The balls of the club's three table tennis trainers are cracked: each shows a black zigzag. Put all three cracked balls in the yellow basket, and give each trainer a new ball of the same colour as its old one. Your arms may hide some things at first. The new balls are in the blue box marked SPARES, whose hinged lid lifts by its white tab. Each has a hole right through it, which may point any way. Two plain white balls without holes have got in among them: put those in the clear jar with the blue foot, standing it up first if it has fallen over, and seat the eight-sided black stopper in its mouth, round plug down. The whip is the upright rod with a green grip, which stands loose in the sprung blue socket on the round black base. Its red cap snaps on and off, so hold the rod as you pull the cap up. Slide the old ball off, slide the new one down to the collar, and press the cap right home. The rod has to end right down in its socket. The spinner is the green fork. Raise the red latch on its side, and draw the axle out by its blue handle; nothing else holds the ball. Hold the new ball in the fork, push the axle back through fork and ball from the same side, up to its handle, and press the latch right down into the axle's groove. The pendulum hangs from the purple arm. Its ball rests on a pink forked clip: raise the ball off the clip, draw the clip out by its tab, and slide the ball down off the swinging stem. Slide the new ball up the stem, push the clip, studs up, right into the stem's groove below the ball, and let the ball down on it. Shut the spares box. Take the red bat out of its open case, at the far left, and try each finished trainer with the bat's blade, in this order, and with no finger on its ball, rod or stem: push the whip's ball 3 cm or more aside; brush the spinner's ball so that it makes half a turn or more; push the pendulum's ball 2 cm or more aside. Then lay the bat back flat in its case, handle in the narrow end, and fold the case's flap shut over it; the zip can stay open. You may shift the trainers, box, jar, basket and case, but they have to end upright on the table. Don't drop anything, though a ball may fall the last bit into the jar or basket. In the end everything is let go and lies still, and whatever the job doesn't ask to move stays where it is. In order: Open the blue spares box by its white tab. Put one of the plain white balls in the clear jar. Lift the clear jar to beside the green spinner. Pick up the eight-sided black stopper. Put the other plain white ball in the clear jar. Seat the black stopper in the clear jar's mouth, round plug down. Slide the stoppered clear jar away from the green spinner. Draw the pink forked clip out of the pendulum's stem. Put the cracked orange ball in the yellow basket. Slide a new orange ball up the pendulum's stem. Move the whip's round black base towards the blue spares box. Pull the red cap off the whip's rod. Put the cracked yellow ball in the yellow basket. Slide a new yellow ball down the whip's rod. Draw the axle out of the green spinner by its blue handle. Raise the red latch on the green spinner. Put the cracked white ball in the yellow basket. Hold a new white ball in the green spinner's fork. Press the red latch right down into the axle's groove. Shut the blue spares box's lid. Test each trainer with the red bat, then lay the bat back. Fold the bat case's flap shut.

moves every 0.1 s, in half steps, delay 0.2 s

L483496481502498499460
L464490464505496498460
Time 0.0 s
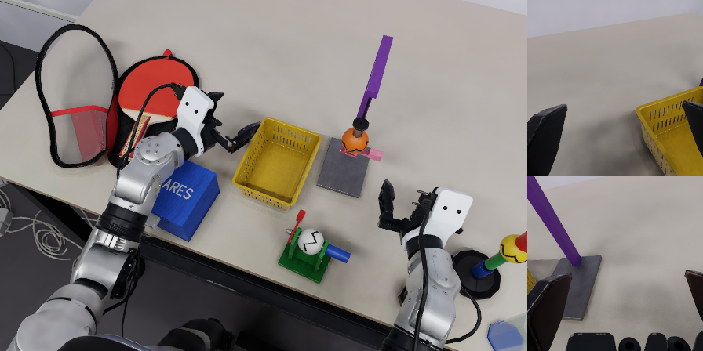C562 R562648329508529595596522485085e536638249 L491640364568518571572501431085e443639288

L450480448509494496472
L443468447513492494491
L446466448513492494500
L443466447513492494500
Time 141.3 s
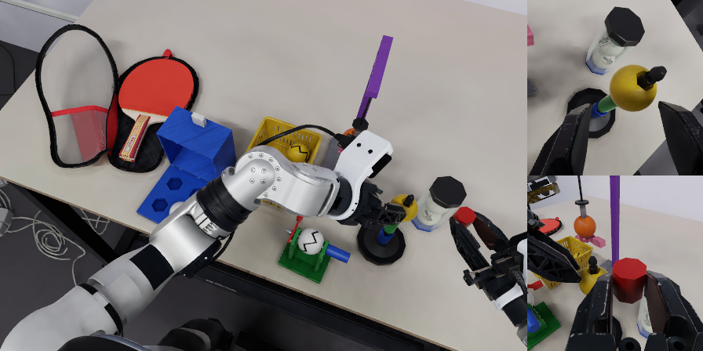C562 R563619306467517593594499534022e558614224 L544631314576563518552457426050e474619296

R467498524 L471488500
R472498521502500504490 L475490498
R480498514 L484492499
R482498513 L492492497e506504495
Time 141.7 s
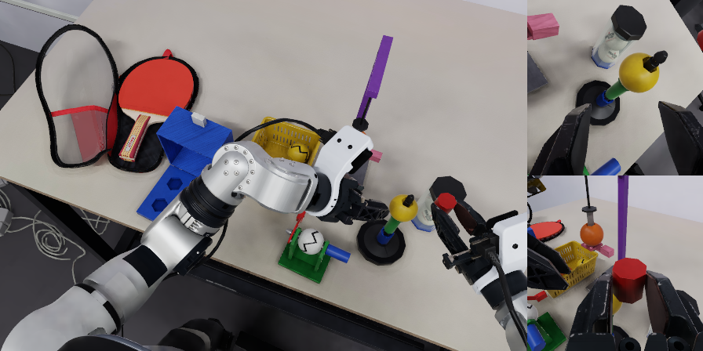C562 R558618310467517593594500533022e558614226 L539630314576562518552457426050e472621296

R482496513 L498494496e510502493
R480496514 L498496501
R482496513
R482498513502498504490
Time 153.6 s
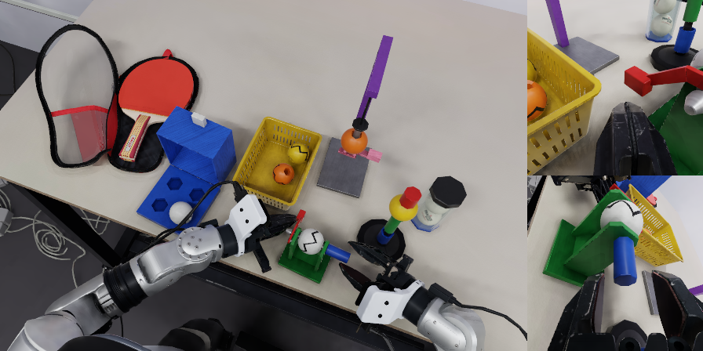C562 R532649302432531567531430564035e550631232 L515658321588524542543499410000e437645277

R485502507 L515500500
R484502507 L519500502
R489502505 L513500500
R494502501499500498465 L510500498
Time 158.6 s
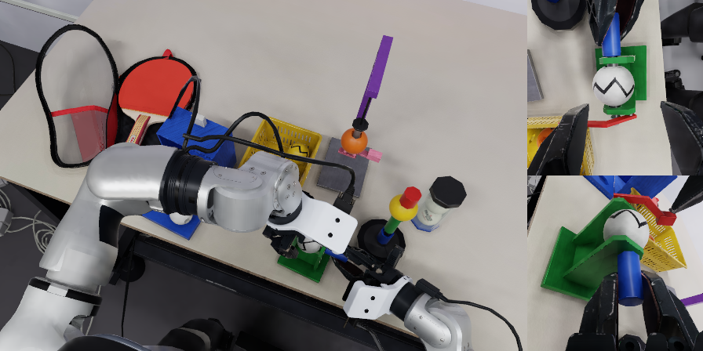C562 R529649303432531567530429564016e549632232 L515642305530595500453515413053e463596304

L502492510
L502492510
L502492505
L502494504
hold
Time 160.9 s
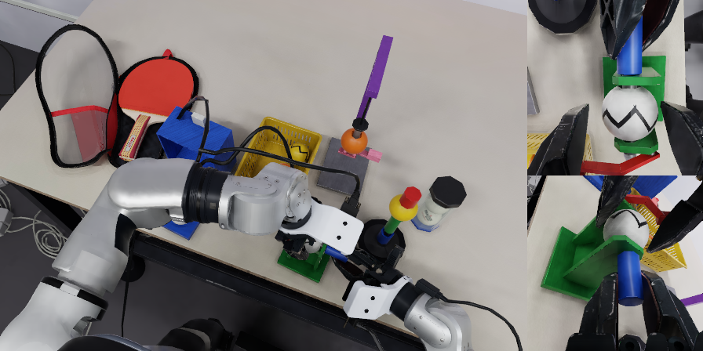C562 R529649303432531567530429564016e549632232 L520651308532595502456516411051e466602304

L500506496499502503488
L498506496499502503488
L500506500501500502488
L500504500502500499494
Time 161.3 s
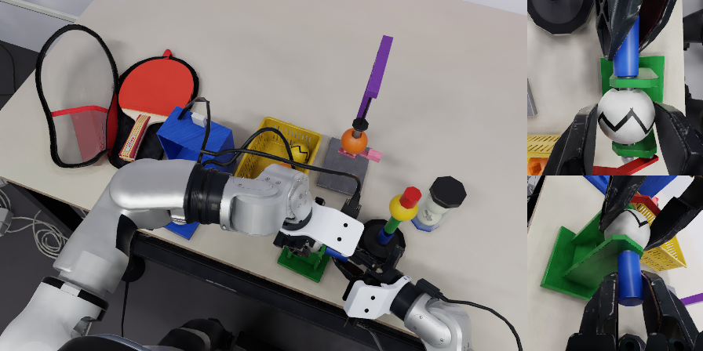C562 R529649304433531567531430564016e549632232 L520652308531595501456515412040e466603303

L498502501502500499494
L498502501500500500494
L498502501500500500504
hold
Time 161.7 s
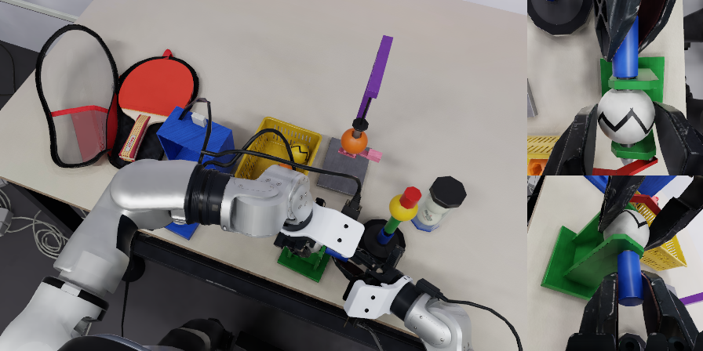C562 R529650304433531567531430564016e549632232 L520652308531595501455516412040e466603303

hold
R525500487
R547500477
R552498474
R551498477 L496502502
R547502478 L495502502
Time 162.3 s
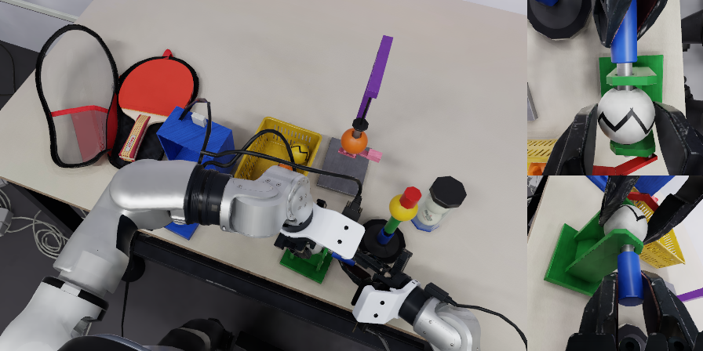C562 R533649301431530566530429564016e550631232 L521652307532595500454516413040e466603303

R542500481
R537502485
R532502488
R528504489497504497490
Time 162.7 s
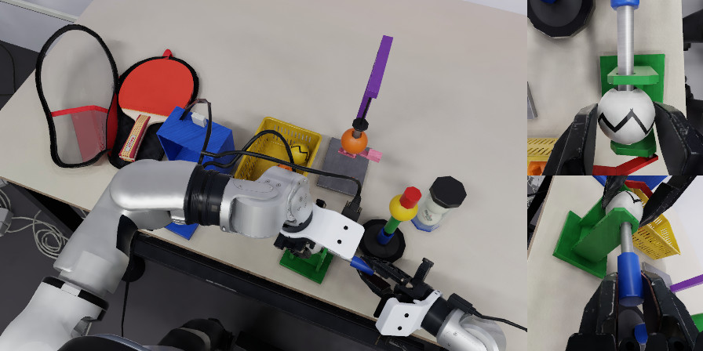C562 R539649298431530566530429564016e550630233 L520652307531595501455516412040e466603303

R526504490496504500490
R521504493496504500490 L503498497
R521504493496504500490 L503498497
R519502494 L503498497
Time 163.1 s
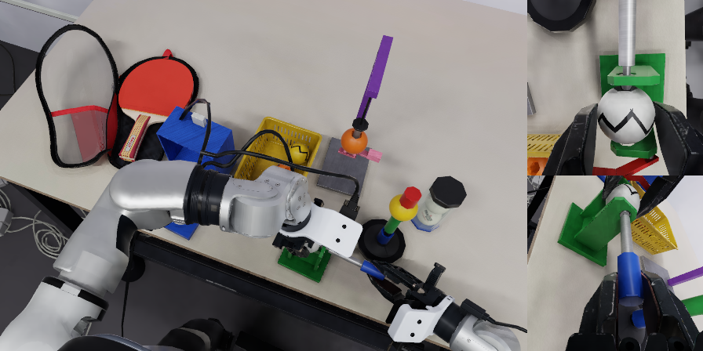C562 R542649296431531566529429564016e551629234 L519653308531595502456516412040e466603303

R518502496 L503498497
R513500499 L503498497
R508502499
R506502499
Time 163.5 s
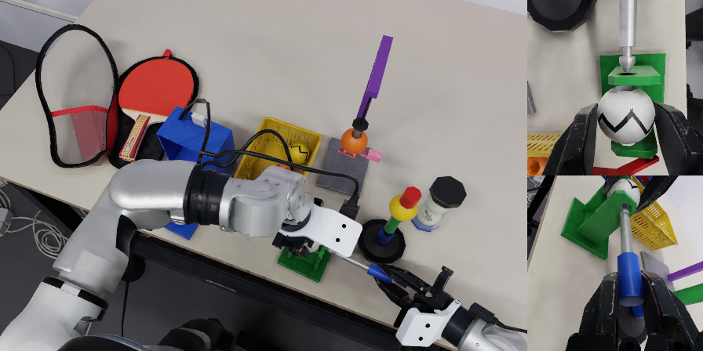C562 R544649295432531566529429564016e551629235 L519653308531595502456516412040e466603303

R506502499
R506502499
R506502499
R504502500
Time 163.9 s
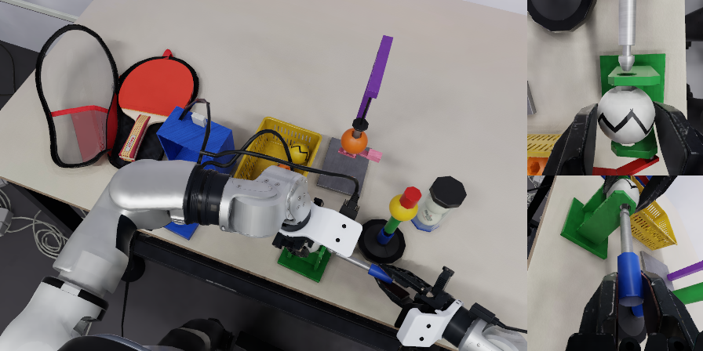C562 R544649295432531566529429564016e551629235 L519653308531595502456516412040e466603303

hold
hold
hold
hold
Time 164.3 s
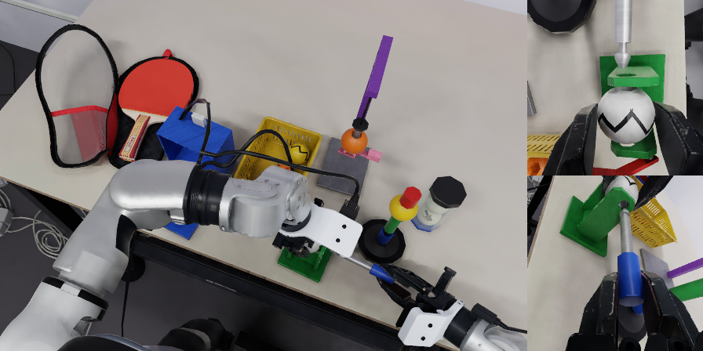C562 R545649295432532566530430564016e551629235 L519652308531595502456516412040e466603303

L500486500
L500472500
L500452500
L496444502
L495432509497490499500
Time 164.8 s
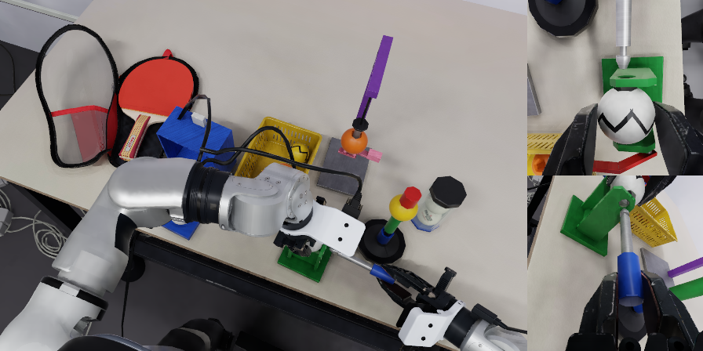C562 R545649295432532566530430564016e551629235 L520649307531595502455516412040e466601303

L496426515497482497500
L490430535497470493500
L482436557496460491500
L470462573496458491500
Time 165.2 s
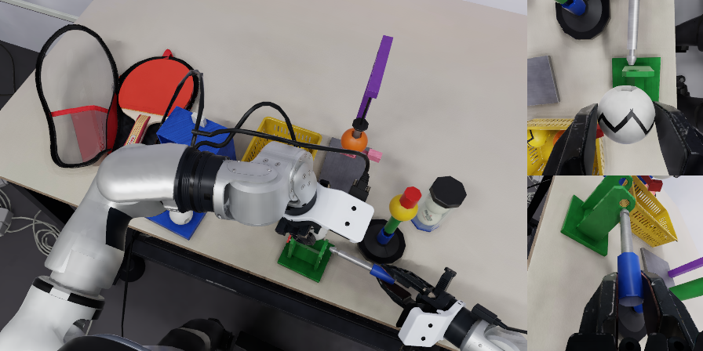C562 R545649295432532566530430565016e551629235 L520635309533594504461518410040e465593303

L463480578498462490500
L464496571499468492500
L466502575500468491500
L466506579500468491500
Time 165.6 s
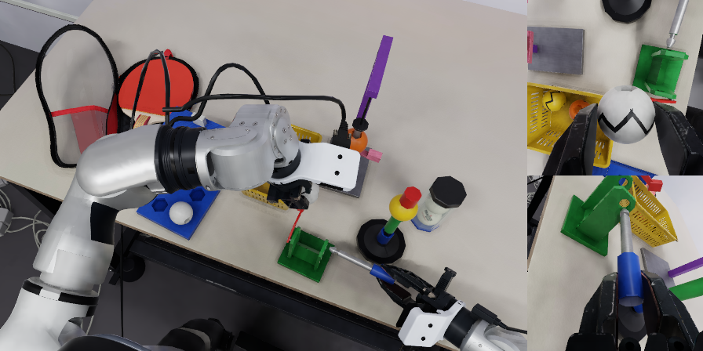C562 R545649295432532566530430565016e551629235 L515630321537592510483517403040e462591304

L465506577500468491500
L470520573501468493500
L472534574501466493500
L475536566501468493500
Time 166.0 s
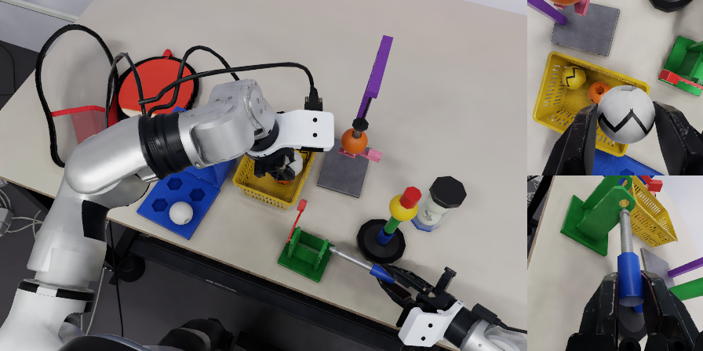C562 R545649295432532566530430565016e551629235 L510632332540590516501517401040e459593305

L480540562503470492500
L483546558503472492500
L485548553501474493500
L486544542502480495500
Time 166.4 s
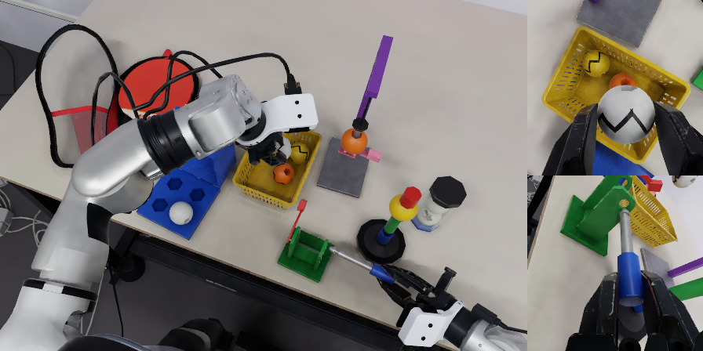C562 R545649295432532566530430564016e551629235 L507640342541589522519515403040e458599305

L489540529504488498500
L492536521503492501500
L494530516503494501500
L493520514
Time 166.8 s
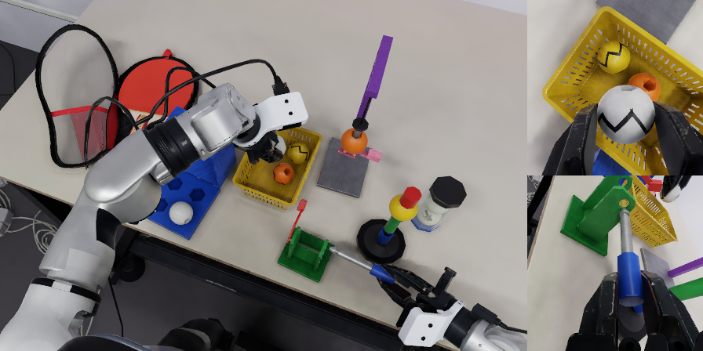C562 R545649295432532566530430564016e551629235 L506647348541588526529515405040e459603305

L493518510
L494518507
L495520504
L494518505
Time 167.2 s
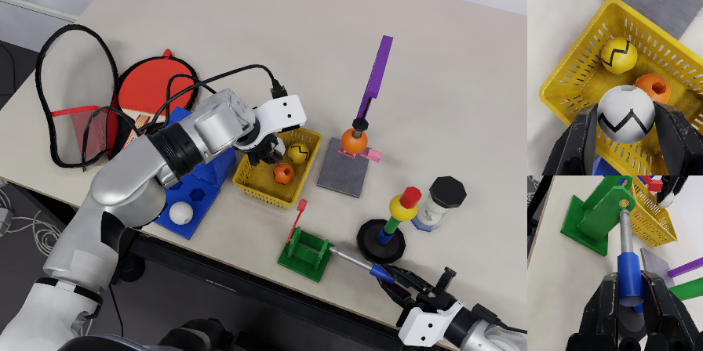C562 R545649295432532566530430564016e551629235 L506651349541587527530514406040e460606305

L494518505
L495516502
L495510502501500502514
L495504502501500502513
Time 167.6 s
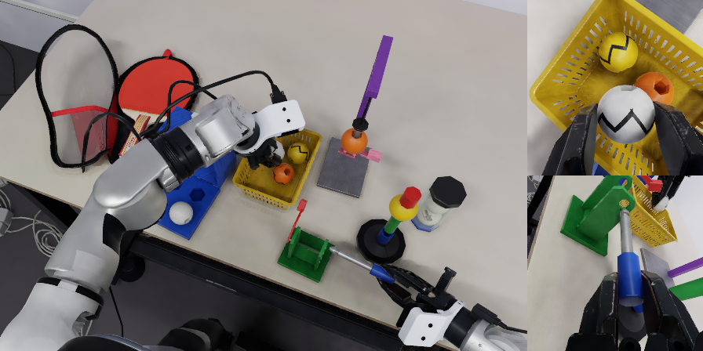C562 R545649295432532566530430564016e551629235 L505653349541587527531515406040e460607305

L496502502501500502509
L495504502
L495504502
L495504502
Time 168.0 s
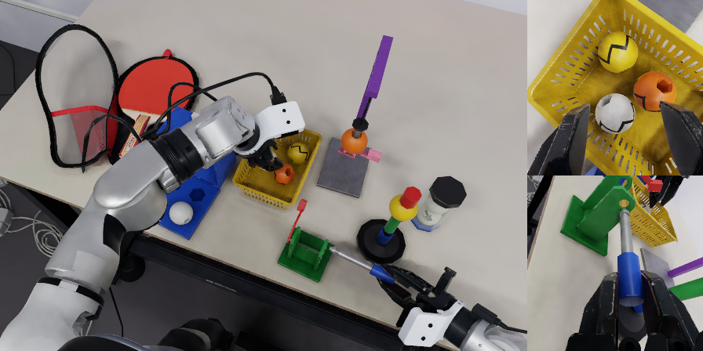C562 R545649295432532566530430564016e551629235 L505654349541587527531515406052e460607305

L495502502
L496502502
hold
hold
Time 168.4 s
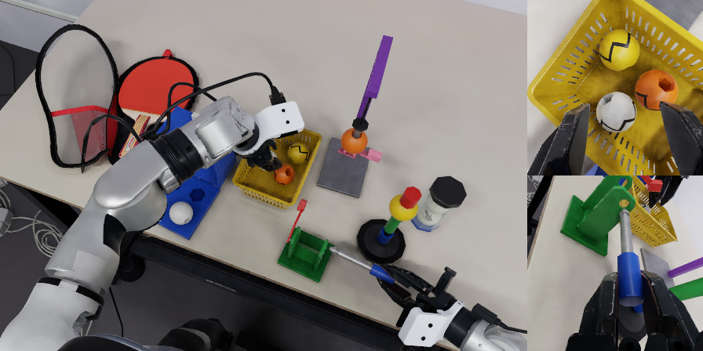C562 R545649295432532566530430564016e551629235 L505654349540587527531515406052e460607305

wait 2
L499478498499510503500
L499458498498518505500
L486440489498530510500
L473438479497536512500
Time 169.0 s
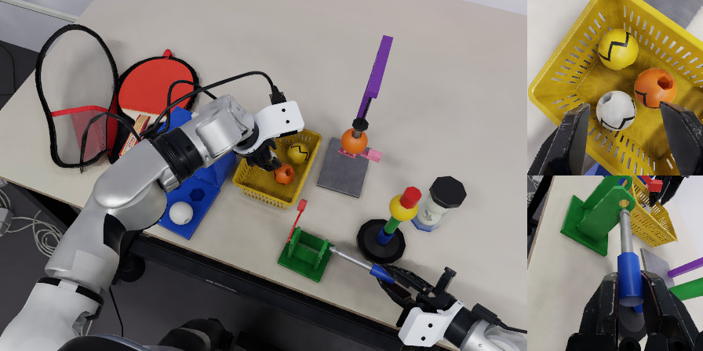C562 R545649295432532566530430564016e551629235 L505651349541588525525515404052e459605305

L455448463496540515500
L453460449495542513500
L460474456496532511500
L467476451497534508500
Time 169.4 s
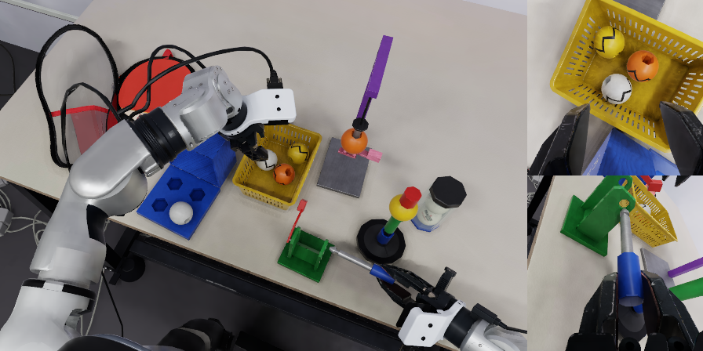C562 R545649295432532566530430564016e551629235 L497641345538591515505514401052e453599306

L462472449497534508500
L461474458496528506500
L462478451495532509500
L456478447495536509500
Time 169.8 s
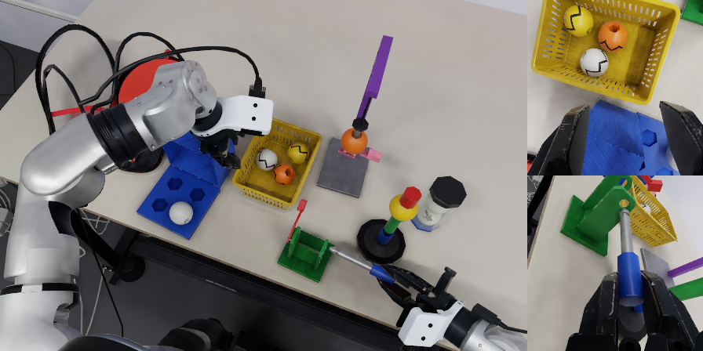C562 R545649295432532566530430564016e551629235 L490637337535593506487511402052e443595305

L461480458499530507500
L461496458497534508500
L456508456497538508500
L445530461496542511500
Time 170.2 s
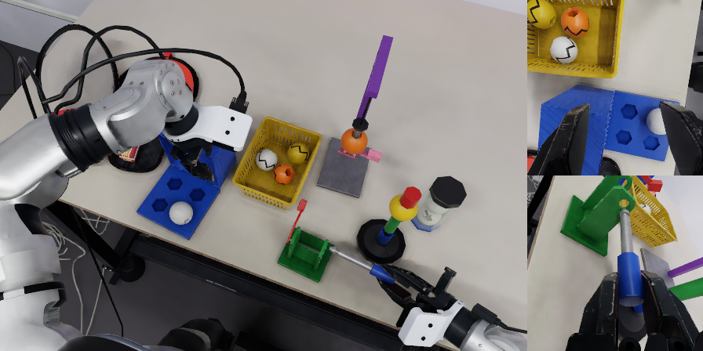C562 R545649295432532566530430564016e551629235 L482634330530595498468508406052e435593303

L447548469497544512500
L466540483499532507500
L471538494500526504500
L473538499500524504500e491502495
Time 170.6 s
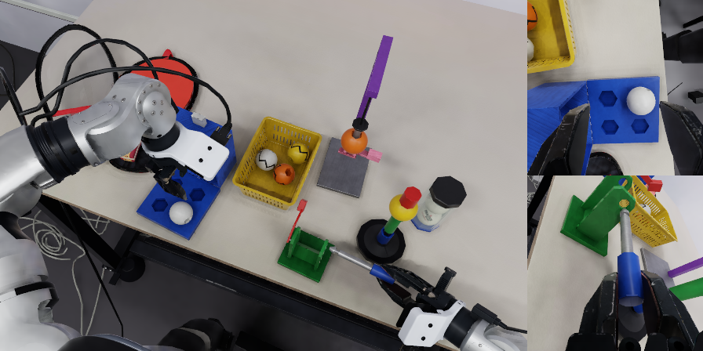C562 R545649295432532566530430564016e551629235 L473641325522597490447503415052e429594300

L471540500498522505500e495502498
L475534503499516503500
L485524500498510501500
L487518501500508500500
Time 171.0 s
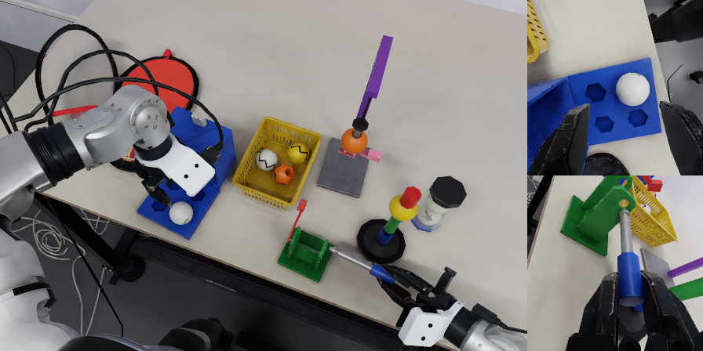C562 R545649295432532566530430564016e551629235 L468647324517598487436500423052e428595300

L490516502500508500500
L490516502498506501500
L491514504500506500500
L492512501500506500500
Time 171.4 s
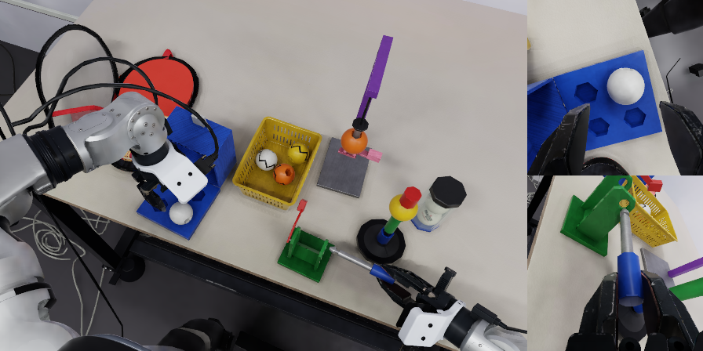C562 R545649295432532566530430564016e551629235 L465650324514598485432499427052e427597300

L492514501499506498500
L492512501499504498500
L496508502e503494501
Le504492500
